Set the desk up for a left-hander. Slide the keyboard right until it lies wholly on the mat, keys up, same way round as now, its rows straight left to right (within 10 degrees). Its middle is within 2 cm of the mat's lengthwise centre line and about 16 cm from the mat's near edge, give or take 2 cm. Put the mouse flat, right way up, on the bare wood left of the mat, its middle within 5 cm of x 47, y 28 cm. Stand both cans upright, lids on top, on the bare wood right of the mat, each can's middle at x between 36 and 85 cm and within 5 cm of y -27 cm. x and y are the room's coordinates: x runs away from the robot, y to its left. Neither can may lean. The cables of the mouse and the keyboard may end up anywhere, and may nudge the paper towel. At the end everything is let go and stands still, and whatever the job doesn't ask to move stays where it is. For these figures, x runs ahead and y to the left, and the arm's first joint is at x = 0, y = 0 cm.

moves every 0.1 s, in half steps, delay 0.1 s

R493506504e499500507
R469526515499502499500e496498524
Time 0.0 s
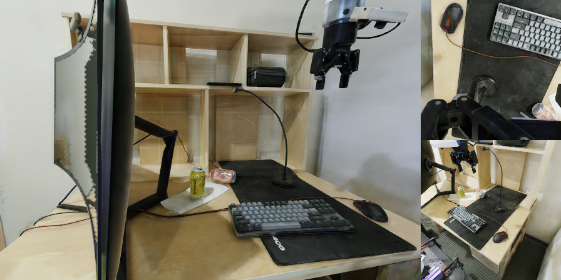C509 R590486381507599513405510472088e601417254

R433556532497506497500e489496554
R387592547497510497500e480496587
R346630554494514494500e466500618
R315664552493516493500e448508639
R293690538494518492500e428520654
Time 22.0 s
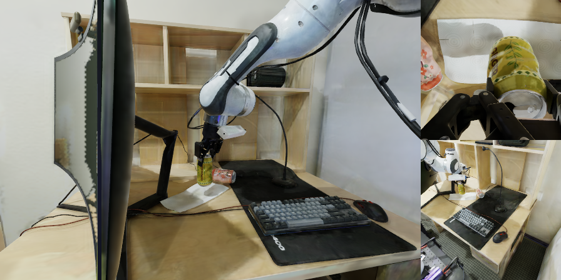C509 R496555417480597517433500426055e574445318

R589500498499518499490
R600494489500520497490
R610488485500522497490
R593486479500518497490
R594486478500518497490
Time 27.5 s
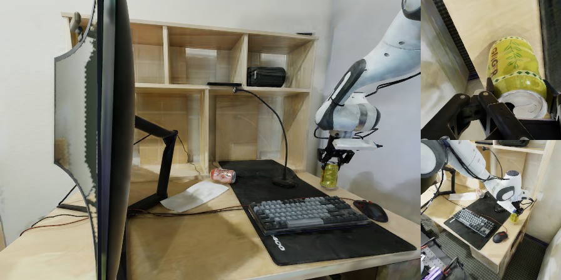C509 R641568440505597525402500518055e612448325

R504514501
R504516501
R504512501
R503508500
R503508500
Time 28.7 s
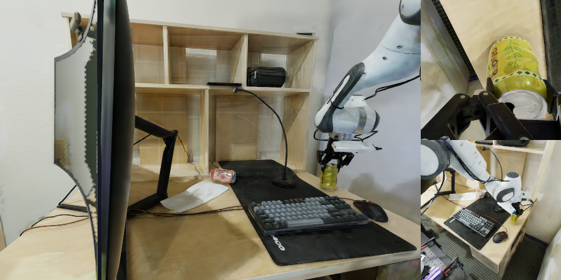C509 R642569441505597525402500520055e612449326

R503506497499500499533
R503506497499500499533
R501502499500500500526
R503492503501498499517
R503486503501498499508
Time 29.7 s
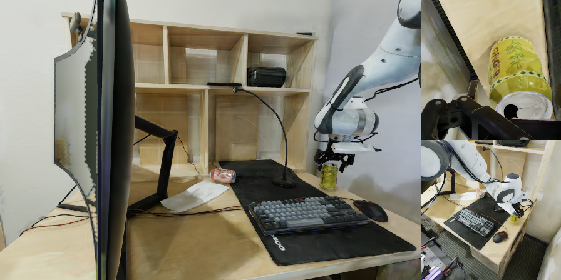C509 R642571442505597526402500520088e612449326

R499496493
R499496493
R498468484
R495438476
R496422443493500501500
R498416411489500503500
R501444387483500503500
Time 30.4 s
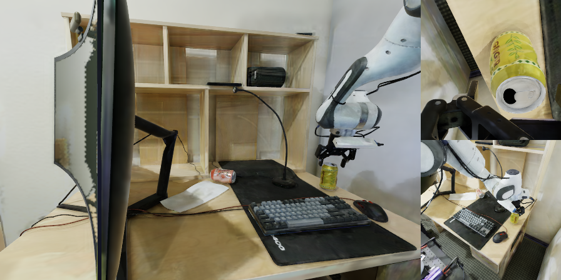C509 R642562439505597525402500520088e612444322

R504476375482500504500
R507502373480500503500
R505512407486500503500
R505514409486498503500
R505512409486498503500
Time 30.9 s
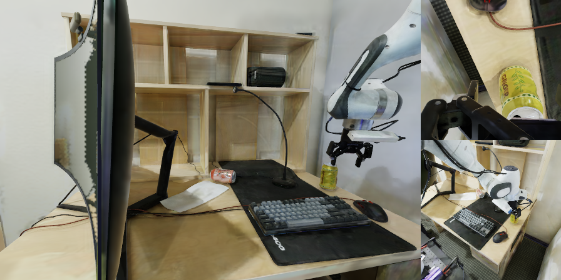C509 R644560421503598517402500520088e611435313

R509512399483498503500
R508506421487500502500
R507504418487500502500
R507504418486500503500
R509504416484498502500
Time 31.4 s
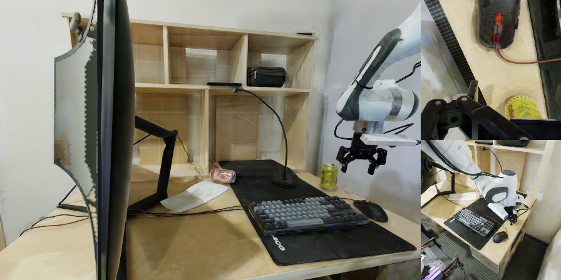C509 R645563407501600510402499520088e611432308

R509504422487498502500
R506500445492498500500
R504498453492498500500
R505496460492498500500
R507496462492500500500
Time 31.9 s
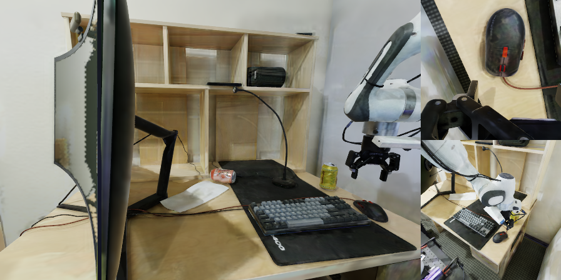C509 R646564397500600504402499520088e611429305

R507496465493500501500
R507496467494500500500
R507496470
R507496470494498500500
R507496473494498500500
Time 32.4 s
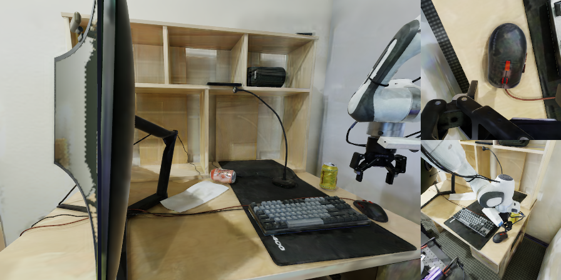C509 R647565392500600502402499520088e611428303

R508496477
R507494484
R506494489
R504492490
R506492491
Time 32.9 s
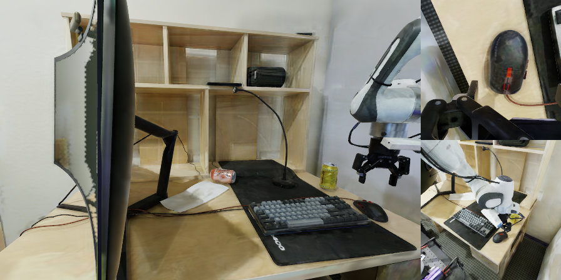C509 R647565390499600501402499520088e611428302

R504492493
R506494494
R503496497
hold
hold
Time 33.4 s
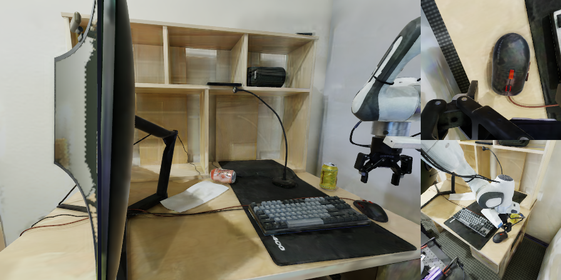C509 R648564389500600500402500519088e611428302

R497502503
R497502503
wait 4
R500530506
R497560509
R497590511500498500500
R500610517
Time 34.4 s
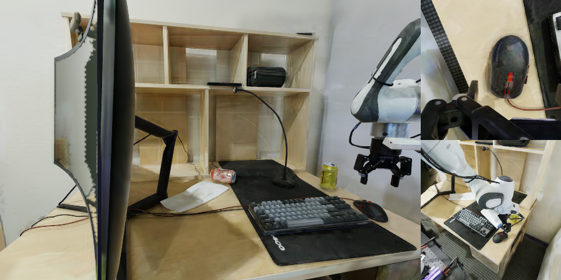C509 R647568388499600498402500519088e612429304

R503606520
R506594523
R509580525
R510566527
R509560525506500500500
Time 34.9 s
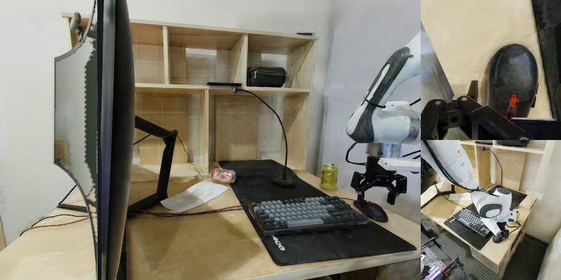C509 R646583388500600497402500518088e614435312

R507546524506500500500
R507532524506500500500
R507520524506500500500
R507514524506502500500
R507512521507502501460
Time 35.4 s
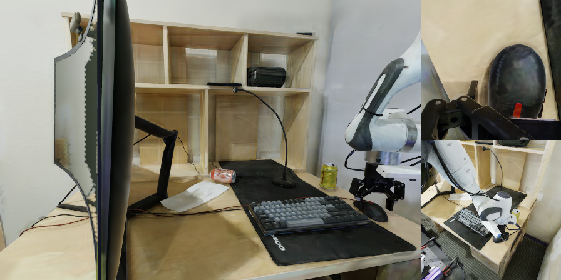C509 R646587389500600497402500518088e616438315

R506514520506502500460
R504514516506500500460
R503512511503498500460
R500508506503498500460
R500506503500498500460
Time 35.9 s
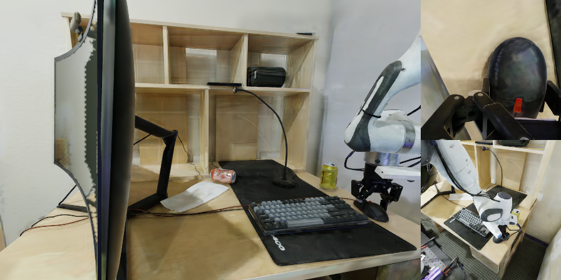C509 R647588391500600499402500519064e616439316

R500506500500500500460
R500506500500500500460
R500506500
R500506500
R500506500
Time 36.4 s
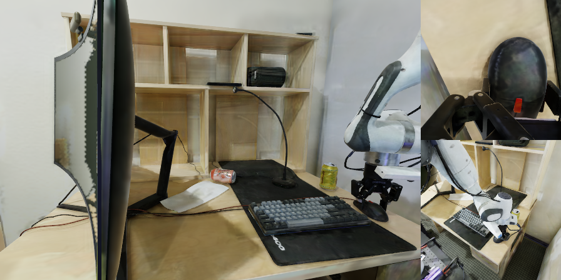C509 R647588391500600500402500519064e615438315

R500506500
R499484499
R499460499
R491428497
R486398495
R473384488
R464380479
R469408472
R477436464
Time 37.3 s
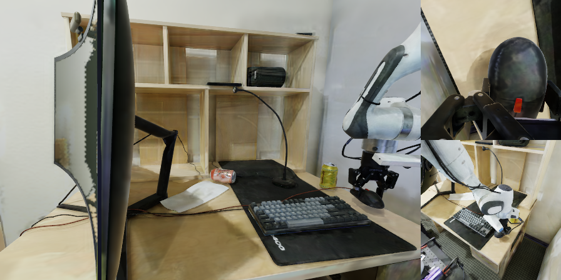C509 R644575395499600502402499517064e613434311

R487460462493502499490
R492474462493502499490
R497476466494502497490
R497474469494502497490
R497474475
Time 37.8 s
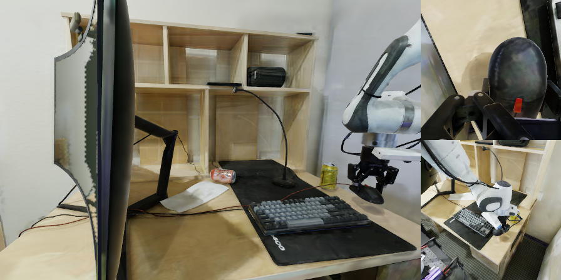C509 R643573392499600501402499518064e612431307

R497476483
R497484492
R499494496
hold
R501508501
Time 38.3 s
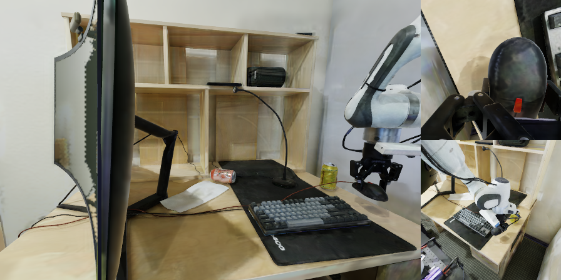C509 R642569390500600499402500518064e611429304

R503508503
R503506506
R503506508
R503506508
R503506508
R503506508
R503504508
R503504508
R503502508
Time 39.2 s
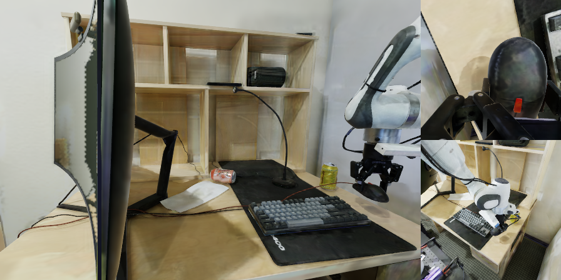C509 R642570390500600499402500518064e611429305

R503502506
hold
hold
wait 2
R482500504e494498500
R431500519501496501490e480500503
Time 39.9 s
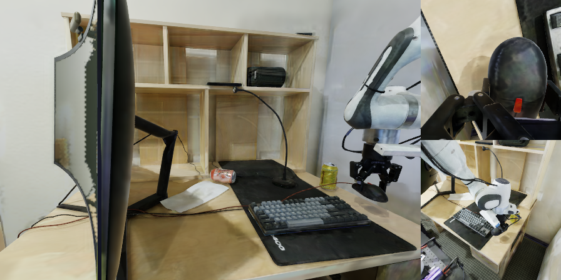C509 R642570390500600499402500518064e609430306

R355504534500490500490e458500509
R264506544500484500490e431500511
R302506534500488500490e441500509
R256508519500486500490e428500505
R220510492501482499490e415500498
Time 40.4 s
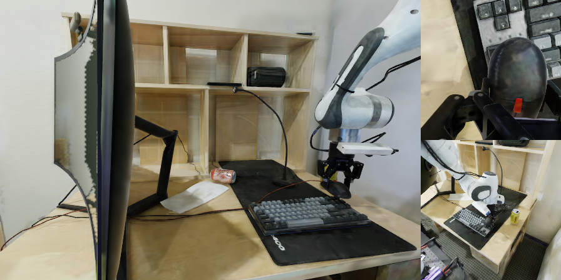C509 R608571397500600499400500509064e600430307

R288508486501486499490e436500497
R239508458501484499490e422500488
R213508421500482500490e412498478
R288506430500486500490e436498480
R265508400500484500490e428498471
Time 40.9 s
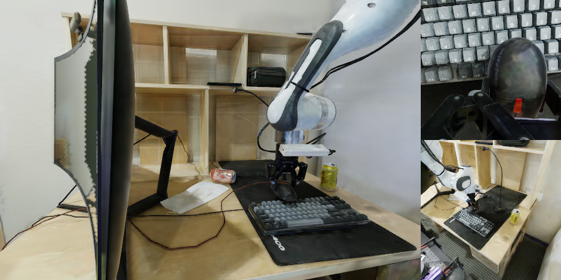C509 R555572390500600499400500496064e585430305

R274508377501484499490e430498465
R276508357501484499490e430498460
R303508355501484501490e437496458
R367506387501490501490e457496467
R443504438e483496480
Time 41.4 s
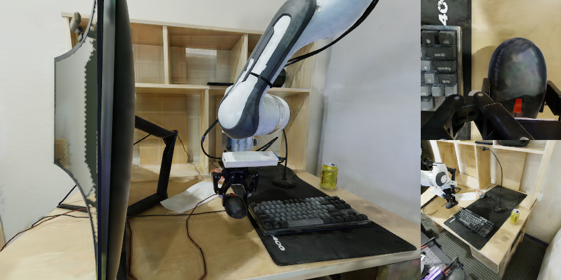C509 R513573366500600499401499484064e573431300

R494502480
R517500500
R520500503
R514500497
R508500494
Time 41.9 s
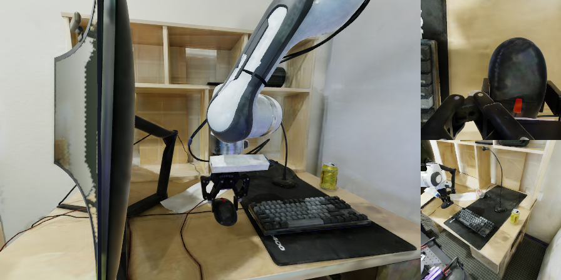C509 R512574364500600500401500485064e571431299

R504498493
R501496493
R500494494
R499492496
R500492497
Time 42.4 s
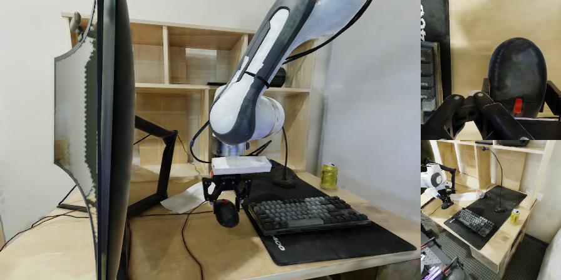C509 R512574364500600500401500485064e571430299

R500494497
R501496499
hold
hold
hold
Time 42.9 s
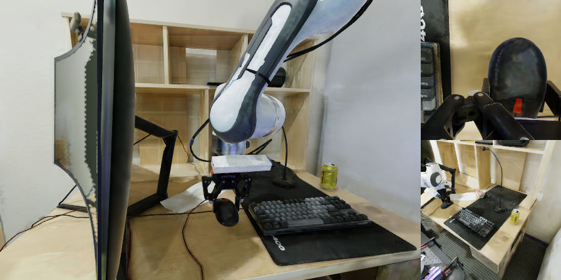C509 R512573363499600500401499485064e571430298

R500532500
R500560500
R499564501
R496576504
R494580509
R494574511
